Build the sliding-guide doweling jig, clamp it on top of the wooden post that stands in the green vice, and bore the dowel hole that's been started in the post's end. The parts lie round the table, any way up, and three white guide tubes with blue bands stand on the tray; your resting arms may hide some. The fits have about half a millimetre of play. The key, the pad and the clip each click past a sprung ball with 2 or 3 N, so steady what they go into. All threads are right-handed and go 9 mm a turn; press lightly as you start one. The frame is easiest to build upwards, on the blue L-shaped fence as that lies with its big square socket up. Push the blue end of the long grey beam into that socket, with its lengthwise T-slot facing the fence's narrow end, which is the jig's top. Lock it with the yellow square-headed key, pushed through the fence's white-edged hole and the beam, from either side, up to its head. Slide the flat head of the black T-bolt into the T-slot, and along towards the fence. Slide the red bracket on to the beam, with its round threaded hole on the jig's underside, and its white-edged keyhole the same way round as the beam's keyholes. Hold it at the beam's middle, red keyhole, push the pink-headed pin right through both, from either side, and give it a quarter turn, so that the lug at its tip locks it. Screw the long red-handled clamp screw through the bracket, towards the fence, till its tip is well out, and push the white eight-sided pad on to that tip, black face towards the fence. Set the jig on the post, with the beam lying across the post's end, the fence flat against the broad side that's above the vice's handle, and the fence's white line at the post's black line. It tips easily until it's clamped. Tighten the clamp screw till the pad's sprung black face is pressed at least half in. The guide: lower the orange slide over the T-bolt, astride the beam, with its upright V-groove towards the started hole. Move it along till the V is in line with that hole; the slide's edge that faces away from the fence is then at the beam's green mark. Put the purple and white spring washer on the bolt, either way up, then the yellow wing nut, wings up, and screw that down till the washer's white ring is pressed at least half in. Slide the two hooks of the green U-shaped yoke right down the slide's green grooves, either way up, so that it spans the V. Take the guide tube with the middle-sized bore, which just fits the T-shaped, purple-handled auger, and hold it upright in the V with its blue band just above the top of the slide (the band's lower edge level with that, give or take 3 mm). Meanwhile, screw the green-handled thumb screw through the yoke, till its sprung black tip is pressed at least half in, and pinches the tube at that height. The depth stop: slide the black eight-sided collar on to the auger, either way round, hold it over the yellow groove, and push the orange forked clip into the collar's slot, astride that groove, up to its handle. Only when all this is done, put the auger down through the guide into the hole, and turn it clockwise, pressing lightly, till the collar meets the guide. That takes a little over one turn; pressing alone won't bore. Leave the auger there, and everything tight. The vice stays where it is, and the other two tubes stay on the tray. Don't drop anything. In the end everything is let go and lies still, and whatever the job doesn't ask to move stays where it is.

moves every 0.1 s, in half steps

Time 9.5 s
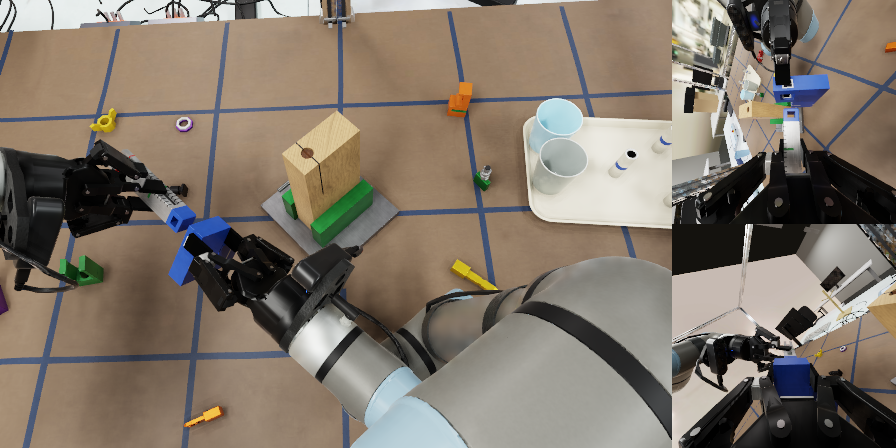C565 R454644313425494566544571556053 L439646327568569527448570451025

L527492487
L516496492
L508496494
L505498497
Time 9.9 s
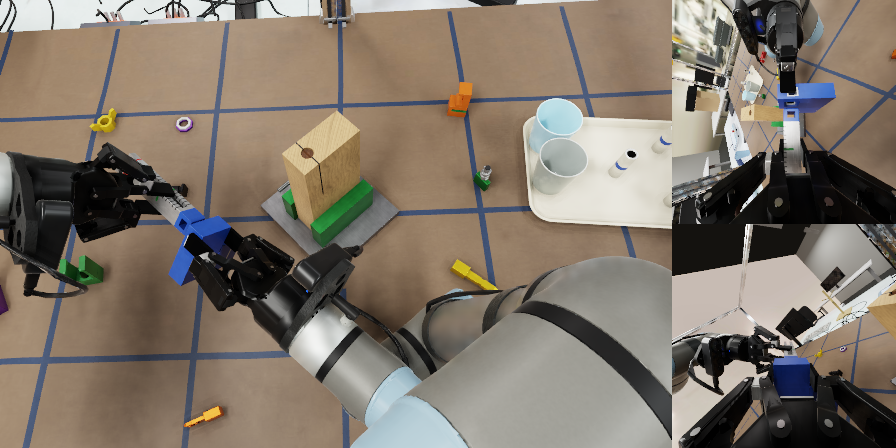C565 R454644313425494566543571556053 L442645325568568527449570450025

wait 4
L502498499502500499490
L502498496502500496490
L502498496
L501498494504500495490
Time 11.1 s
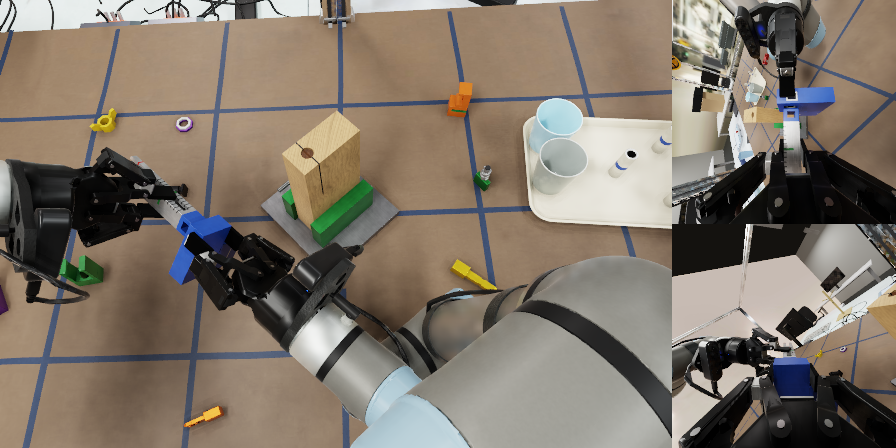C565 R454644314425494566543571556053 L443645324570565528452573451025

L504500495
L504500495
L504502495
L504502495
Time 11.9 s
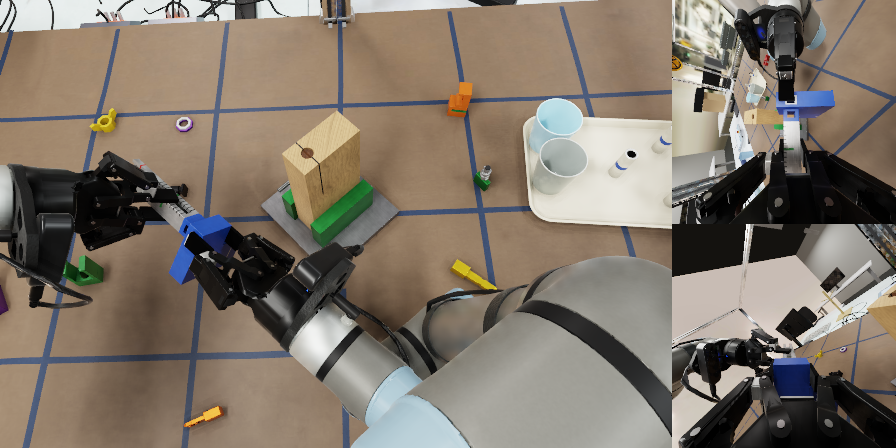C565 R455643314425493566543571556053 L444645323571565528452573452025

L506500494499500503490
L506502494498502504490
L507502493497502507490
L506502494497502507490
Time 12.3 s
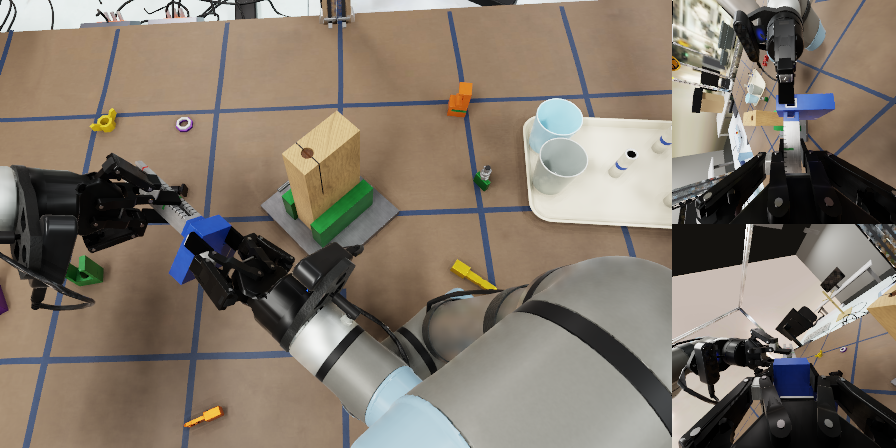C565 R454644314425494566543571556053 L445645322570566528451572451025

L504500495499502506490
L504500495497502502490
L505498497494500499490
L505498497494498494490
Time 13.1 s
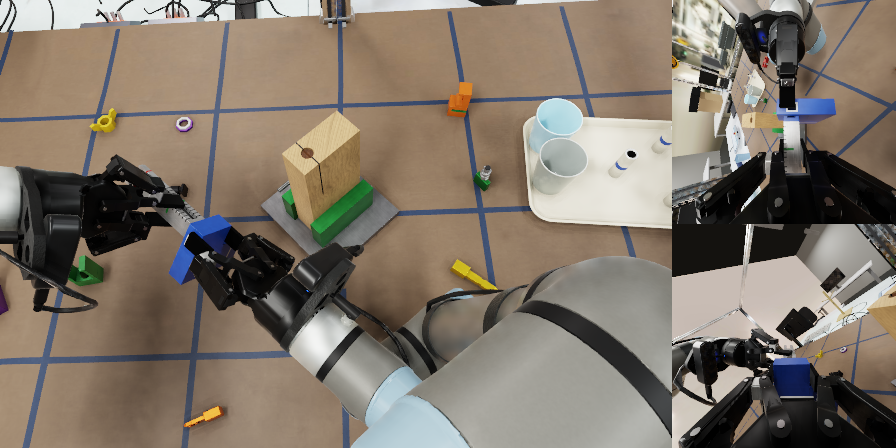C565 R455643314425493566543571556053 L446645321570566526452571449025

L507498496506502501490
L507500496508504504490
L505500497511506505490
L504502495509506506490
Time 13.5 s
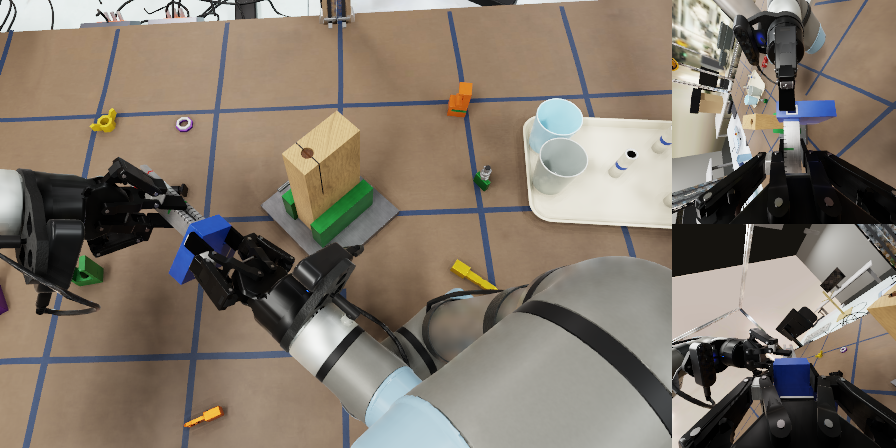C565 R455643314425493566543571556053 L447645321570566527450572451025

L504502495506504506490
L502502496
L504502495497500502490
L506502494490498499490
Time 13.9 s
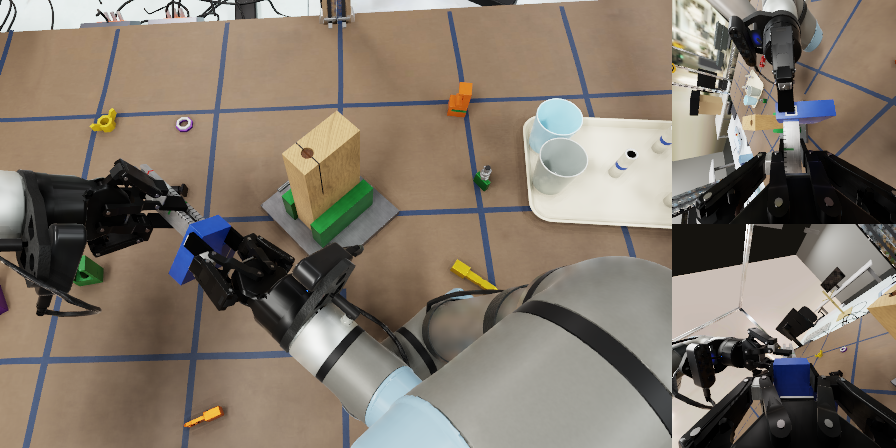C565 R454644313425494566543571556053 L447645320569567528449572453025

L500500500500500500490
L500500500
hold
hold
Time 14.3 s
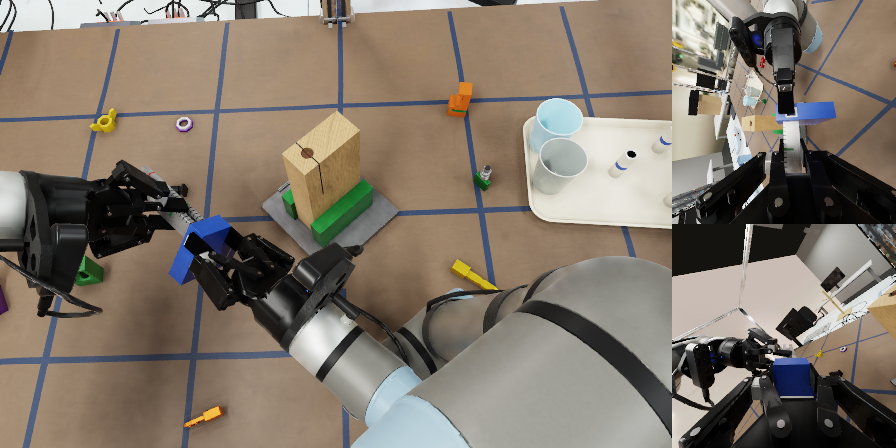C565 R454644314425494566543571556053 L447645320569567527449572453025

hold
hold
hold
hold
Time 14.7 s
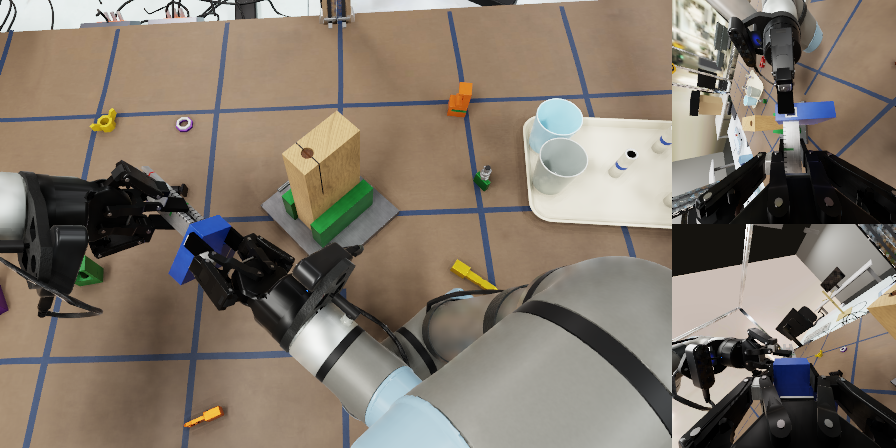C565 R454644314425494566543571556053 L447645320569567528449572454025

L498500501498500501514
L498500501498500501514
L498500501498500501514
L498500501498500501514
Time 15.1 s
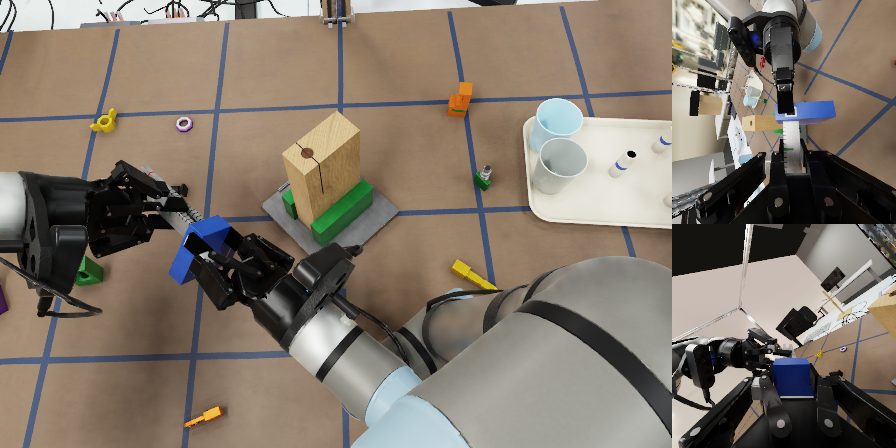C565 R454644314425494566543571556053 L447645320569567528448572454032

L500500500497500499513
hold
hold
hold
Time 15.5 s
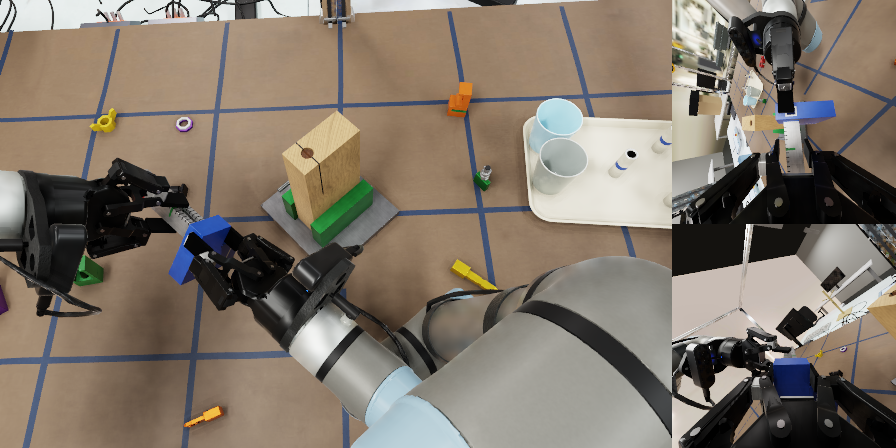C565 R454644314425494566543571556053 L447645320569567528448572453039

hold
hold
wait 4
L491492497
L484484494
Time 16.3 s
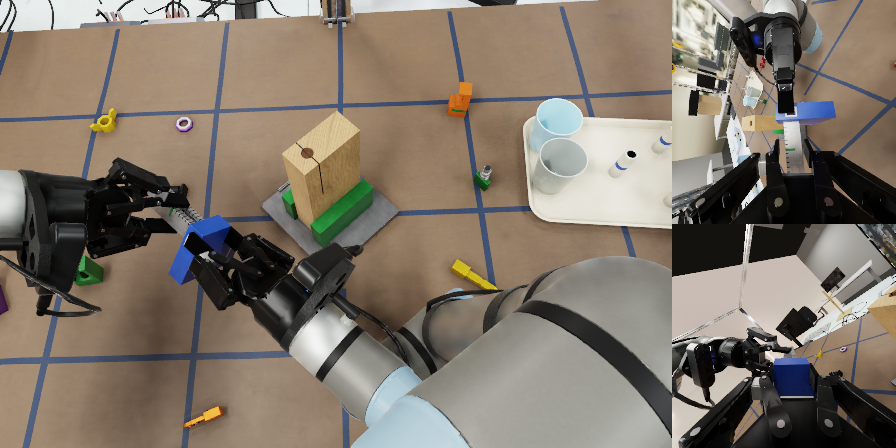C565 R454644314425493566543571556053 L447645320569567527449572453039

L465466487
L449450481
L438452490494494502494
L432460502487490502494
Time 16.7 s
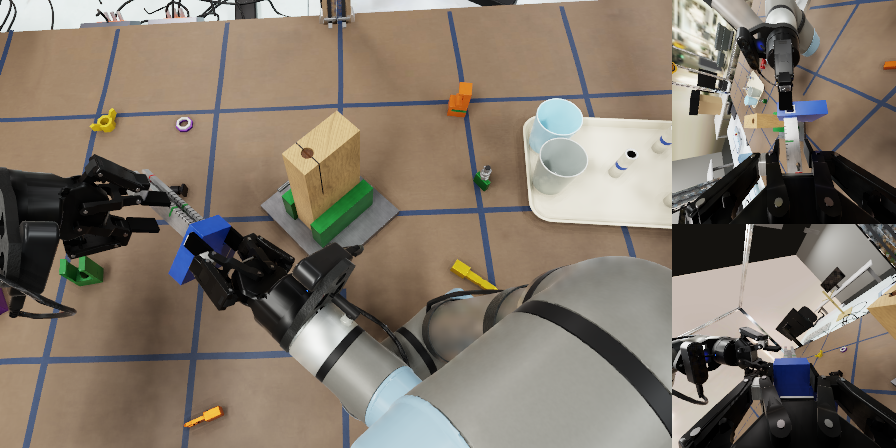C565 R454644314425493566543571556053 L442640319569568527449571452039

L430490532473484503494
L431516558464478504490
L427554592451468509500
L425582619440460511500
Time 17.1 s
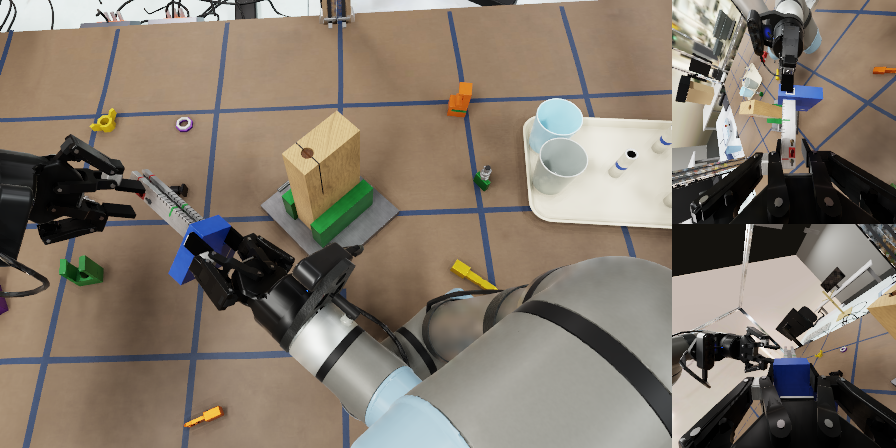C565 R454644314425494566543571556053 L433641325565572523452562438031

L422614636432452517500
L419638645427444520500
L417660642426440523500
L416676637428436526500
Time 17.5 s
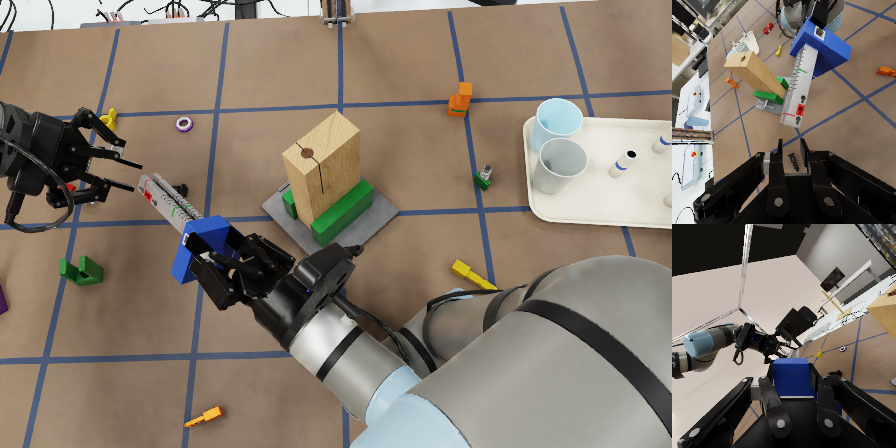C565 R455644314425494566543571556055 L423656341556582512465537414028

L420678625435434529500
L425680615439436531500
L443660591453446527500
L460642567464458522500
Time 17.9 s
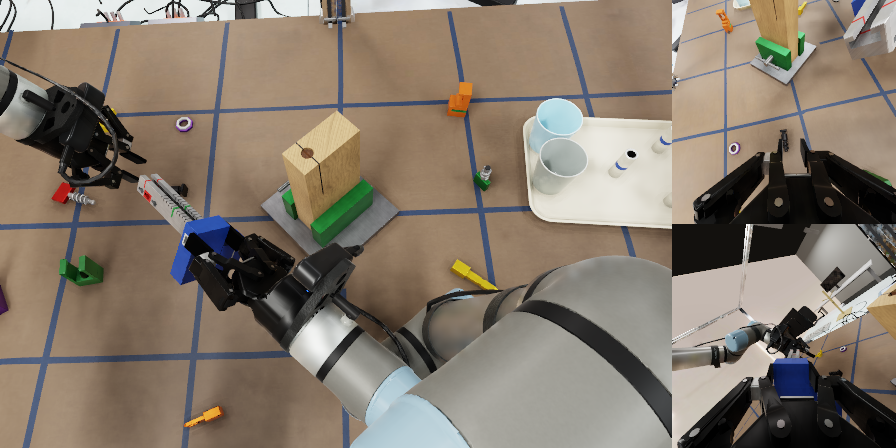C565 R454644313425494566543571556055 L414677355543590503487510401028

L478612543478474514500
L492586524488484508500
L497556514493492504500
L500534507
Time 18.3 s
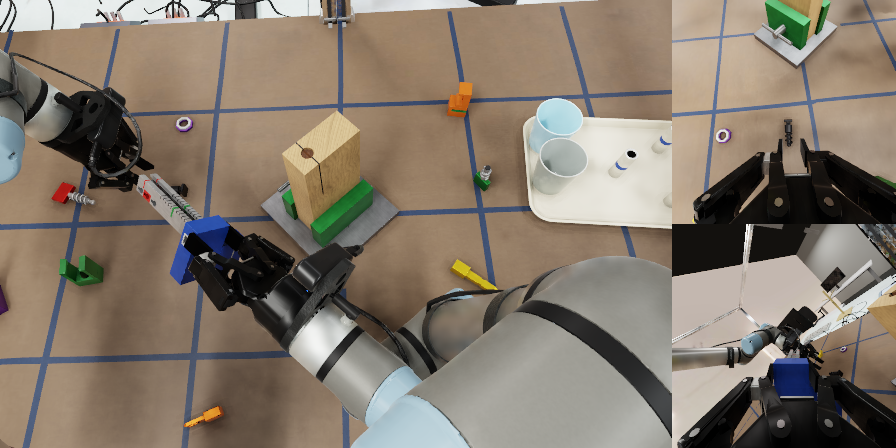C565 R454644313425493566543571556055 L413689359539592500495502400028

L501518504
L501508502
L500504500
hold
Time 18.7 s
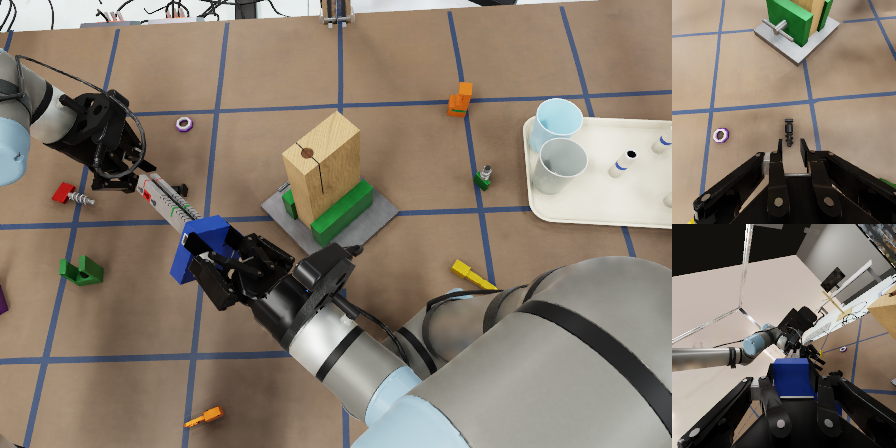C565 R454644314425494566543571556055 L413690359539592500496501400028

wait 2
L506514501
L510528501
L520550501502502499500
L527568501
L527568501
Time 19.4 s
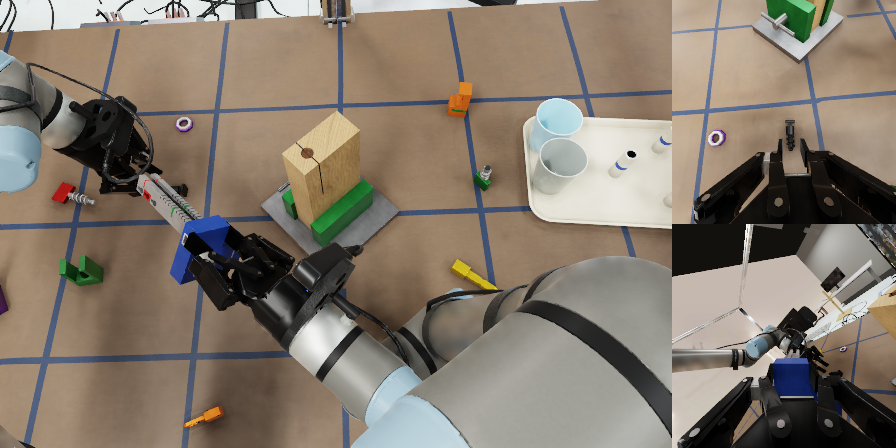C565 R454644314425494566543571556055 L415695360539592500495502400028

L526562499
L521546498
L516534499
L509520499500500500471
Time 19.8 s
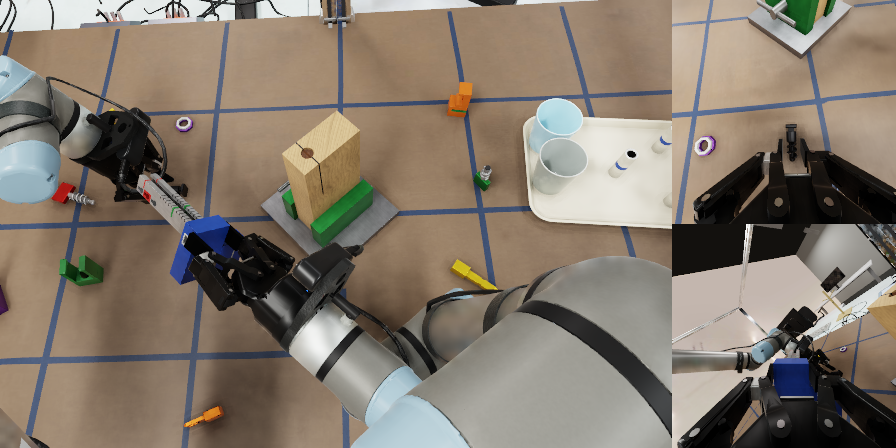C565 R454644314425494566543571556055 L417701360539592500495502400028

L506512498500500500471
L504506499500500500471
L502504499
L502502499500500500481
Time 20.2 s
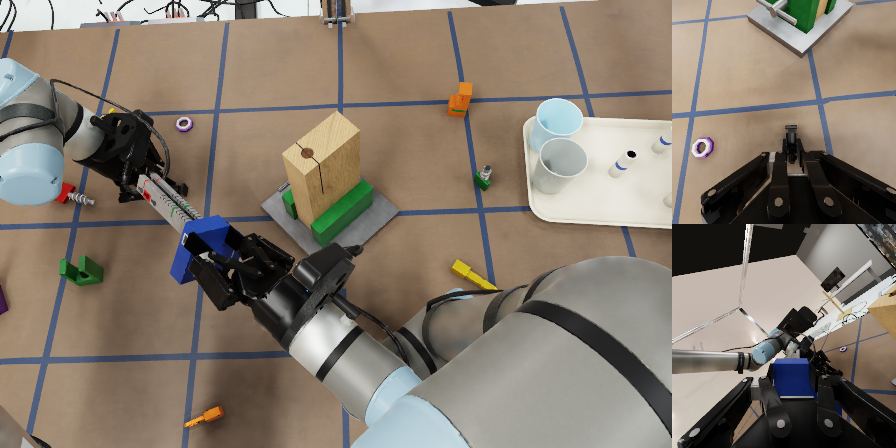C565 R454644314425494566543571556055 L417702360539592500495502400016

L502502499500500500483
L502502499500500500484
L502502499500500500484
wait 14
L501492497
L501482497
L501442497
L501402497
L502384496503542493490
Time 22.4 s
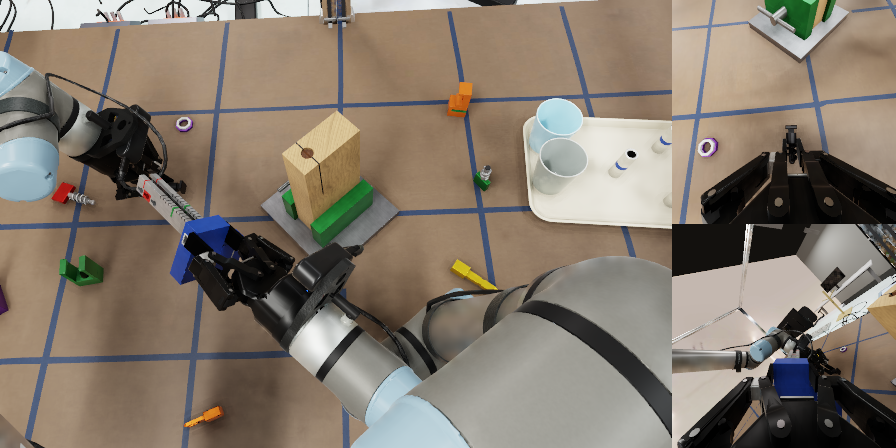C565 R454644314425493566543571556055 L418697359539592500494502400016

L504380492508582487490
L507386486513618477490
L511390481517642467490
L513394477522652457490
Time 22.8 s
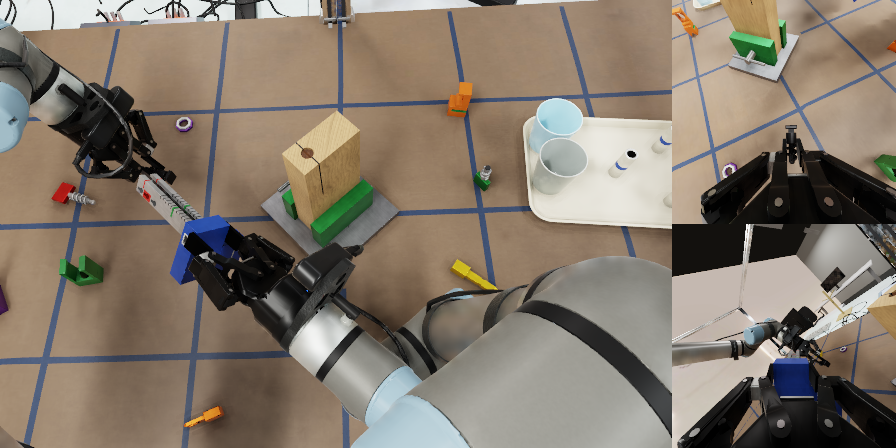C565 R454644314425493566543571556055 L418683358543589486454508412016

L514398471523656448490
L516398470527654436490
L517398467529652428490
L518398466531650417490
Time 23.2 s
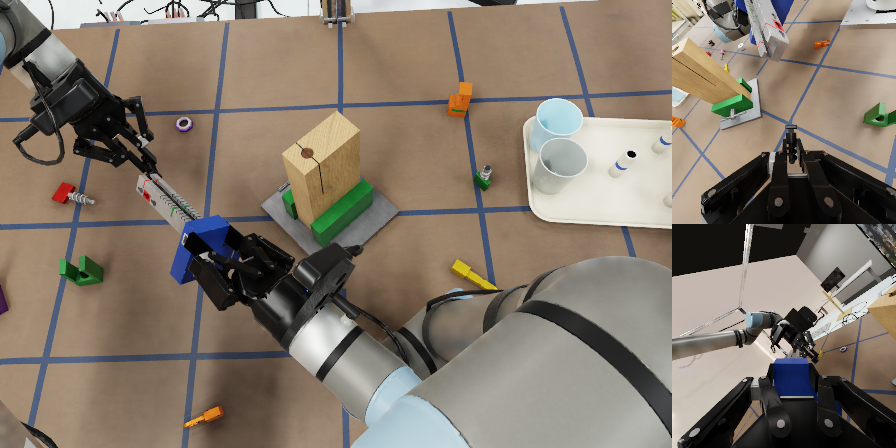C565 R454644314425493566543571556055 L420672355547581466416531456016

L518398466533646409490
L520396465535642397490
L520394465537638389490
L520392465540632380490
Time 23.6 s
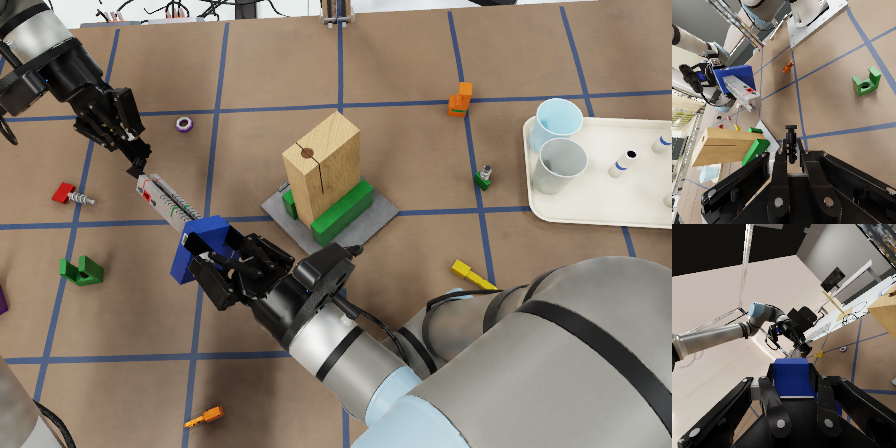C565 R454644314425493566543571556055 L422661351550568447423563509016

L520392465544626370490
L520390465544618360490
L522390464546612352490
L527390461546602345490
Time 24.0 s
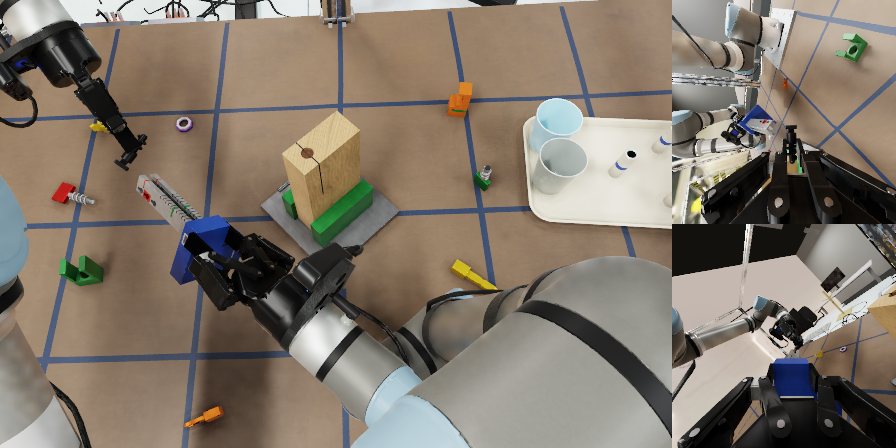C565 R454644314425493566543571556055 L424649347552553433473585546016

L530392458547594339490
L535412455538572369490
L539430455527552400490
L537452461518532433490
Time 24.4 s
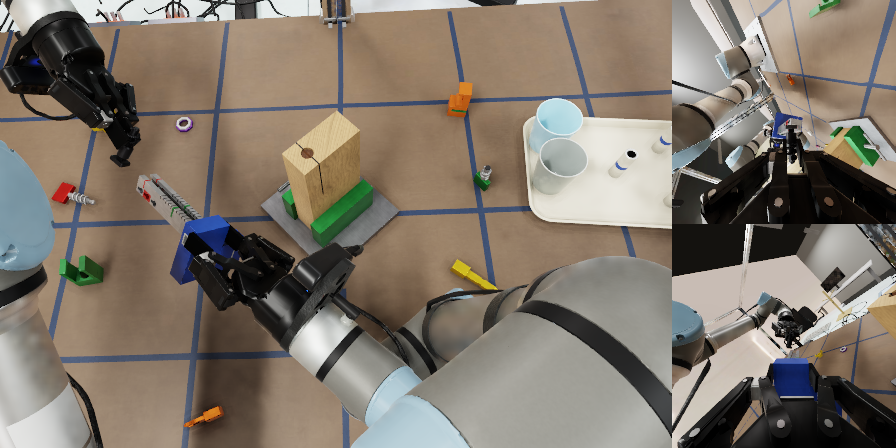C565 R454644314425493566543571556055 L428639343552536423532576557016

L531472470511518462490
L521486481504508481490
L513492487502504492490
L507494493
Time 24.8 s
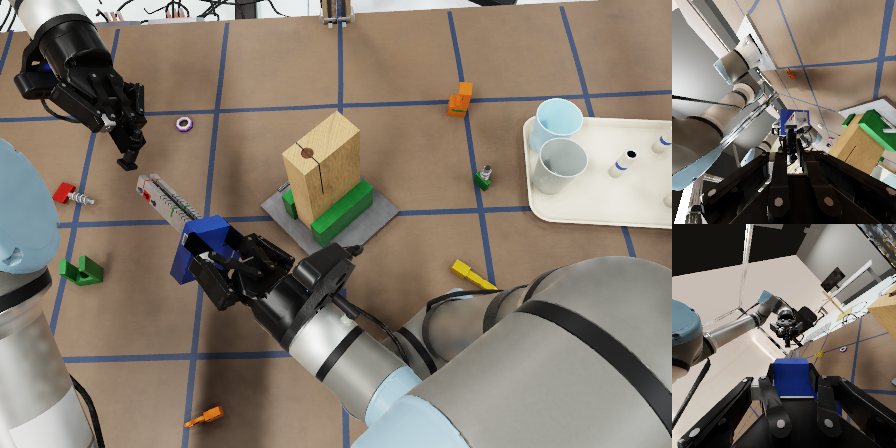C565 R454644314425493566543571556055 L431637340552532421544569557016

L504494495
L502496496
L501496497
L502496499
L502496499
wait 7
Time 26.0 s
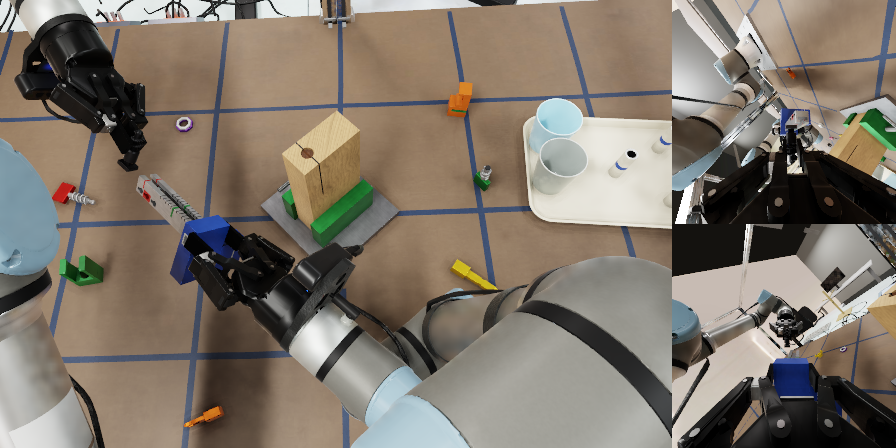C565 R454644314425493566543571556055 L431637339552532421544569557016

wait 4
L498506501498500497490
L498510504494500492490
L497524507489502483490
L495536511483504475490
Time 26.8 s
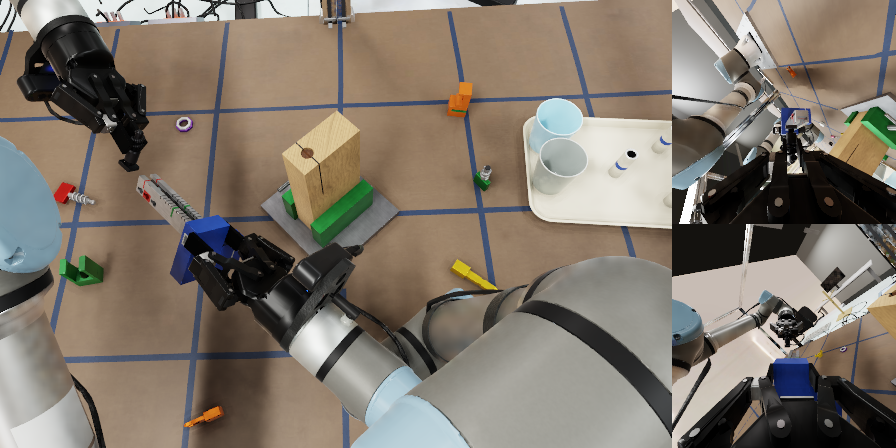C565 R454644314425493566543571556055 L431637340553529420547569556016

L497542509480506470490
L498544508479506468490
L502538506482506473490
L502532503486504478490
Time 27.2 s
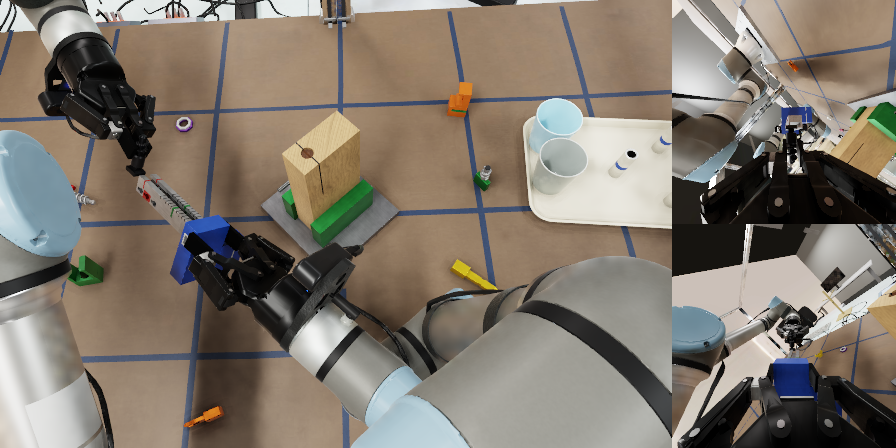C565 R454644314425494566543571556055 L431642341553516417556567549016

L503522501491502487490
L501516502494502492490
L500510500
L500508500
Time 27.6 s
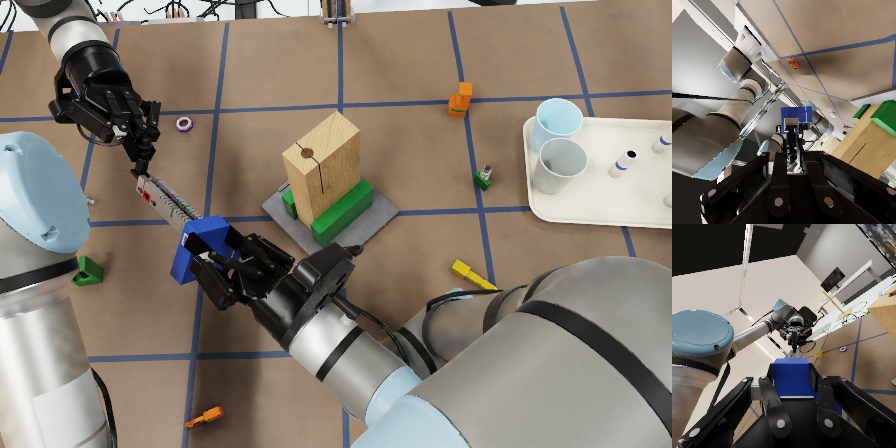C565 R454644314425494566543571556055 L431644341553511416560565547016

L500506500
L500504500
L500504500
L500504500
L498504501
L498504501
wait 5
L502500499
L503500498
L505498497
L506498494
